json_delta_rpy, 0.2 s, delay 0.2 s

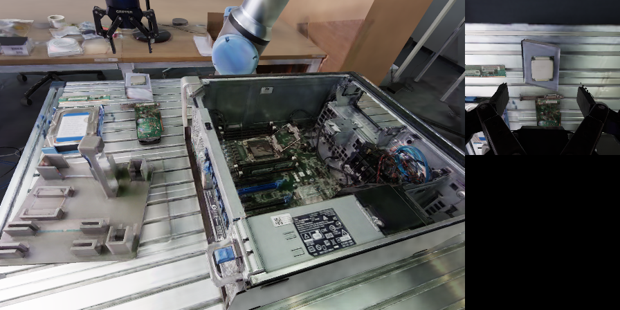R 318 4 127, 0 -1 -100, -100 -1 0, 87. Camera 267 689 418, -28 -63 -72, -95 28 12

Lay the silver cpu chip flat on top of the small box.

{}
